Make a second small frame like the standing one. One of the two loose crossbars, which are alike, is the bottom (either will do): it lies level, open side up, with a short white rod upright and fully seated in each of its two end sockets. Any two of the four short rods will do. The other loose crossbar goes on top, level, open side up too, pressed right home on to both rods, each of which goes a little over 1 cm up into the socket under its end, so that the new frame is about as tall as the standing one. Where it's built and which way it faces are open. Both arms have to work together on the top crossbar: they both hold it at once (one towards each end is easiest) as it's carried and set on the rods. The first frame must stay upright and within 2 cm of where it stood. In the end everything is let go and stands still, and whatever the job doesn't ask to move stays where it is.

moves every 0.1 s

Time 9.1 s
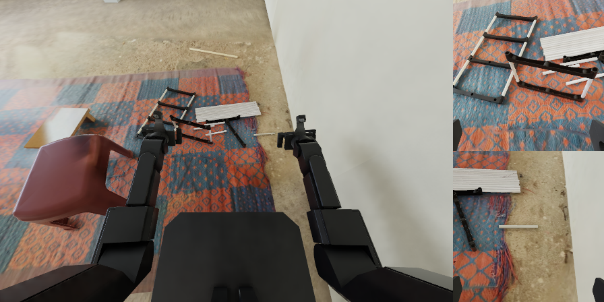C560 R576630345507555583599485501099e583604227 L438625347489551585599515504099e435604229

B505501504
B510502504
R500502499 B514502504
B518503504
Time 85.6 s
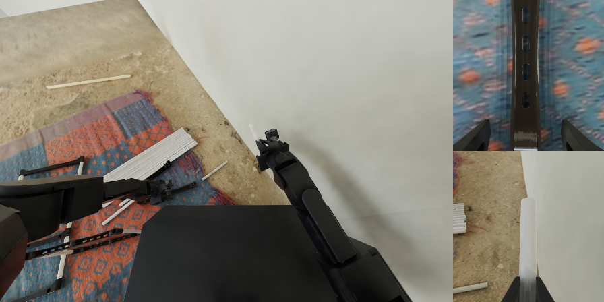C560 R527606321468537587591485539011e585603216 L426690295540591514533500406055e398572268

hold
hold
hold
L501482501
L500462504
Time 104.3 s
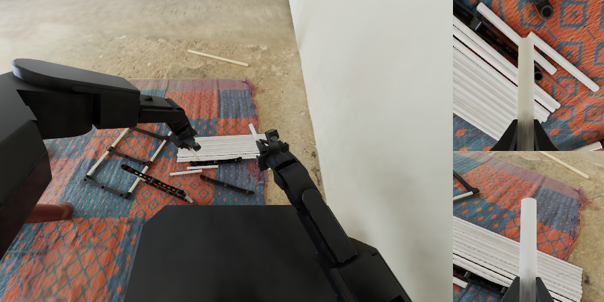C561 R528613323467537587590485540011e587610218 L456653338505600493430499429012e425544308

B505502520
B505502520
B505502521
B506501521
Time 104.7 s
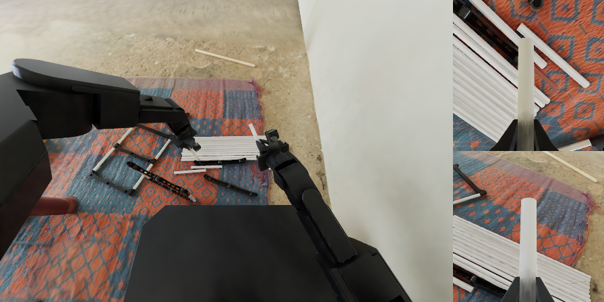C560 R528606322467537587590485541011e587603217 L456647336505600493430499428012e425538306

B506501521
B506501521
B506502520
B505502520
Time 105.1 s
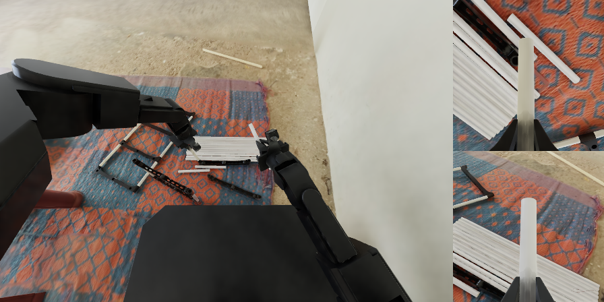C560 R527607321467537587590485540011e585604215 L455648336505600493430499429012e424539305

B505502520
B504502515
B503501509
hold
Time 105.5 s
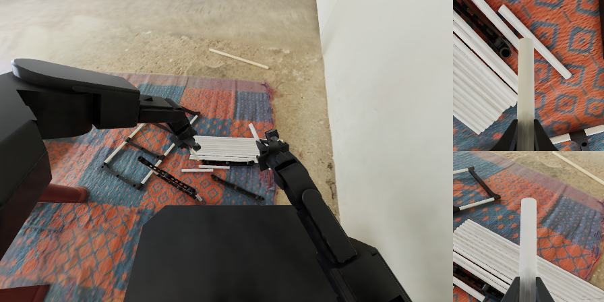C560 R529606322468537587591485540011e587603217 L457646338505600493429499429012e426538308

hold
hold
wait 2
R496500501500498500490e501501504
R485497503502494499490e502501512
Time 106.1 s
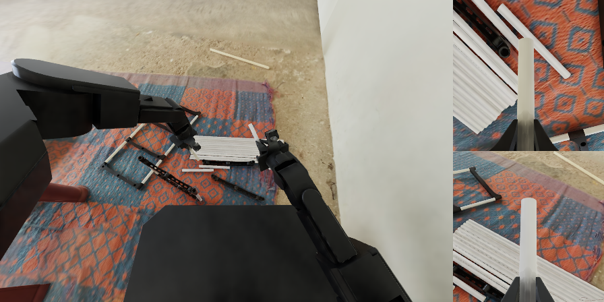C560 R528606322467537587590485541011e587603218 L457646338505600493429499429012e426538308

R470492507504488498490e503501525
R453487511507481497490e505500541
R445486512509476495490e507497553
R439492506509472493490e508493560
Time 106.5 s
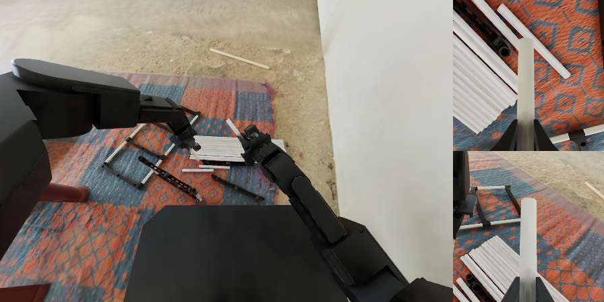C560 R508599324445530578574476562011e588602233 L457646338505600493429499429012e426538308

R436496500510469490490e508487566
R439502494510466487490e508480572
R447509490510465484490e509472576
R461519488509465480490e509463576
